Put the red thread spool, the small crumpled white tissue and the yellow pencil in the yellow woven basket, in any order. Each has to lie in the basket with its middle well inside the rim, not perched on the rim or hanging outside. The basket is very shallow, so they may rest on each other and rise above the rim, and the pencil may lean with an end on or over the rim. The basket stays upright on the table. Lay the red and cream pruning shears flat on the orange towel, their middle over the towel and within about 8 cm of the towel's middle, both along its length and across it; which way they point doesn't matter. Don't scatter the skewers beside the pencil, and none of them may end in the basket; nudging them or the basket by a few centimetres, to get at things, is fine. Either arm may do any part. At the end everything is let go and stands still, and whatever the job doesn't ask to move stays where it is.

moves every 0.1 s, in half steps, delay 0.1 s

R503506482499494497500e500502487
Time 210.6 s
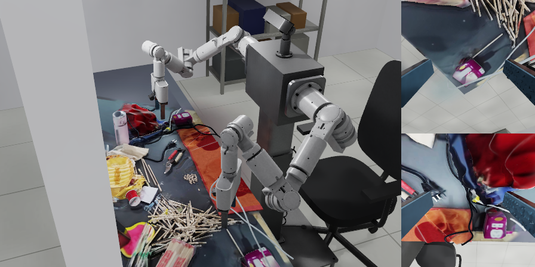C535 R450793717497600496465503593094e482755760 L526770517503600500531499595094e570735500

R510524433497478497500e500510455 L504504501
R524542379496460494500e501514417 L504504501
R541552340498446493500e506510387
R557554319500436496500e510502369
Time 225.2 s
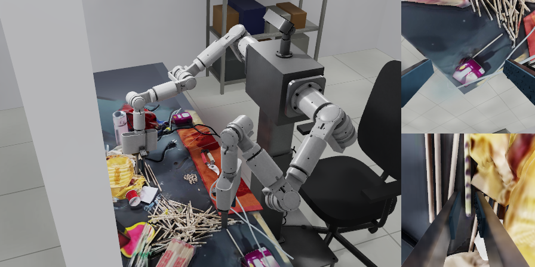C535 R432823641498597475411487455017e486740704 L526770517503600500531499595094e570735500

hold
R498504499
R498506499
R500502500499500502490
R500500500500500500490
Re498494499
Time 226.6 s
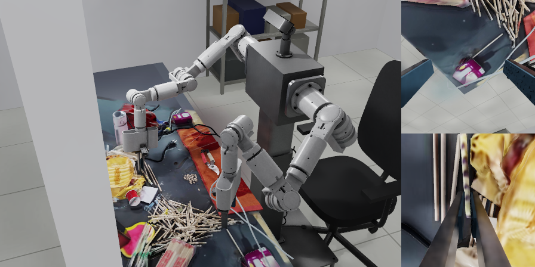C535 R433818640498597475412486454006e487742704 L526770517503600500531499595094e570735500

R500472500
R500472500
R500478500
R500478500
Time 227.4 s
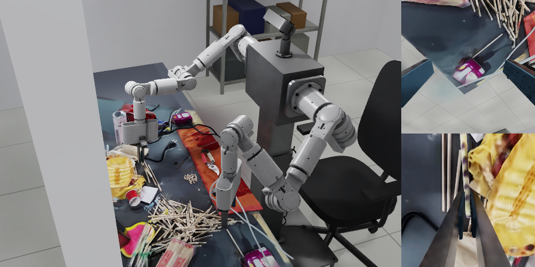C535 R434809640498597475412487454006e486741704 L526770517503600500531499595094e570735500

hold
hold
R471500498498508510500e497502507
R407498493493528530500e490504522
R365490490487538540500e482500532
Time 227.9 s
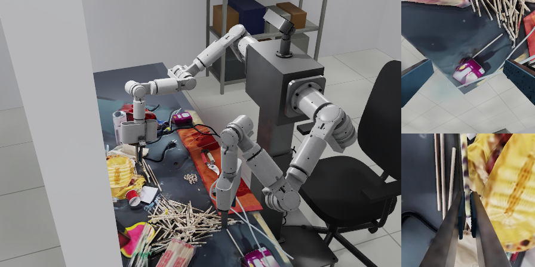C535 R425809639486596474409477464006e485741706 L526770517503600500531499595094e570735500

R394486492487528529500e484496526
R455490496493512512500e494496511
R491498501
hold
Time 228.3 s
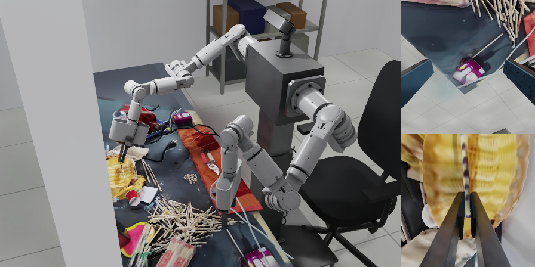C535 R411807638470591471410463478006e483741710 L526770517503600500531499595094e570735500

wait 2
R500512500
R500524500
R500524500
R500520500
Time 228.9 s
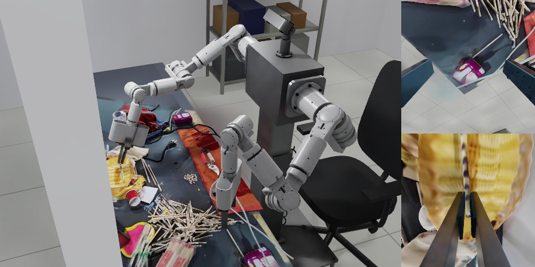C535 R410810639469591471410463479006e484741710 L526770517503600500531499595094e570735500

R500516500
R500512500
R500508500
R500504500500500500512
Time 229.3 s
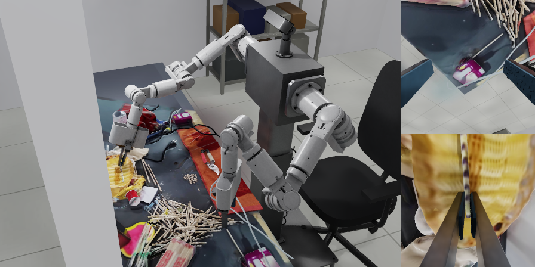C535 R410813639469591472410463479006e484742710 L526770517503600500531499595094e570735500

R500500500500500500512
R500500500500500500506
hold
hold
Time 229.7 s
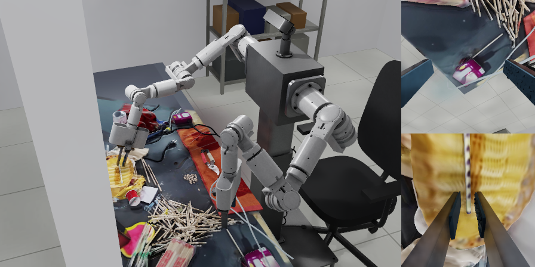C535 R410813639469591472410463479018e484742710 L526770517503600500531499595094e570735500

hold
R503488503500500500540
R506478507500500500540
R506476507500500500540
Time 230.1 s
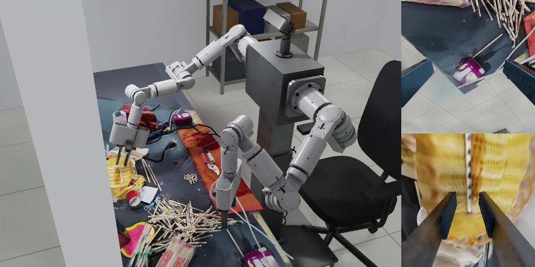C535 R411812639469591471410463478036e484742710 L526770517503600500531499595094e570735500

R501474503500500500534
R500474500500500500521
R502474501500500500507
R500472500
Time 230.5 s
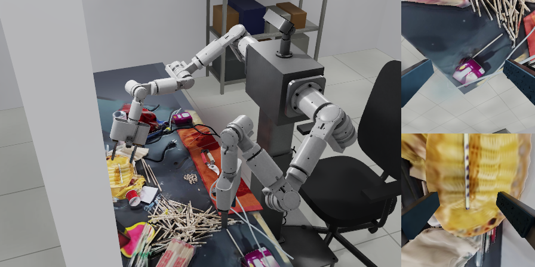C535 R412807639470591471410463478076e484742711 L526770517503600500531499595094e570735500

R499478502
R499478502
R500474500
R500476500
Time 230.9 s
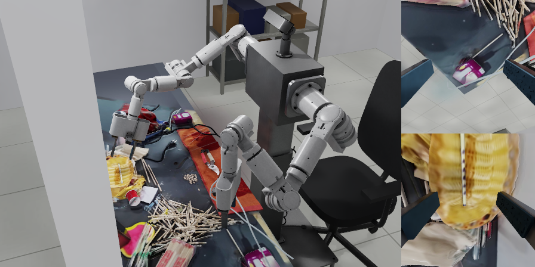C535 R412801640470591471410463478076e483741711 L526770517503600500531499595094e570735500

R500488500
hold
hold
hold
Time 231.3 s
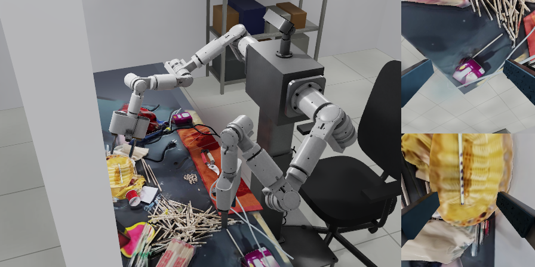C535 R412799640469591471410463478076e483741711 L526770517503600500531499595094e570735500

R501502498e501502498
R503506493498506499500e506506496
R506510485496512500500e510512491
R509514476493516502500e516518487
R513518466491520501500e522520482
R517520461489524500500e525522479
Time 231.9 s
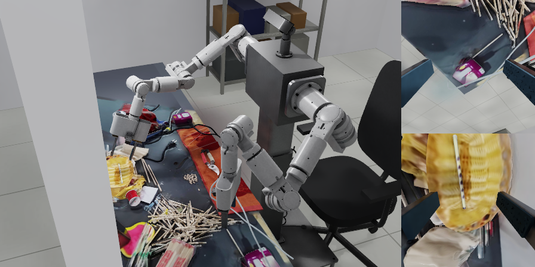C535 R413802636465589471408462492076e486743709 L526770517503600500531499595094e570735500

R519518456487528501500e530526477
R523518451482530502500e534528477
R527516446480530501500e539530476
R530512443478530500500e542528473
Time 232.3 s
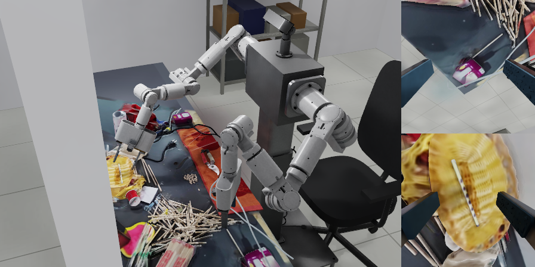C535 R417805625457585469410462519076e492749704 L526770517503600500531499595094e570735500

R531506439474530501500e543528476
R533504440471532498500e545526476
R535498440469530497500e546522474
R535492440471528498500e545520476
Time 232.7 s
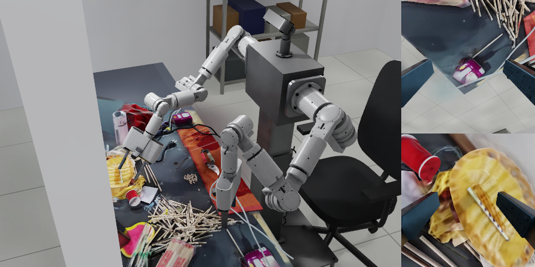C535 R423806614451579464416468545076e500754699 L526770517503600500531499595094e570735500

R536490443469528497500e543516476
R534486449469526497500e544516480
R532486454472522496500e539512481
R528482459474518495500e534508483
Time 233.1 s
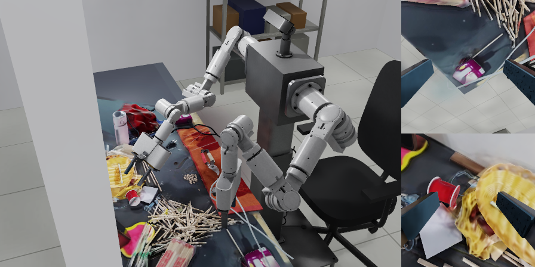C535 R431803601443570456429486569076e510758694 L526770517503600500531499595094e570735500

R523484466479516494500e529506485
R521486474482514496500e524504488
R516488480486508497500e519506494
R509494488492504499500e512504496
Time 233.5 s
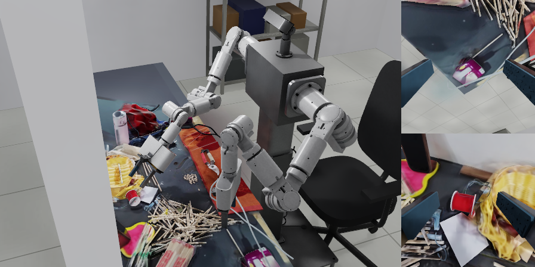C535 R435800595441565453436498577076e515759692 L526770517503600500531499595094e570735500

R501498496e505502498
hold
hold
hold
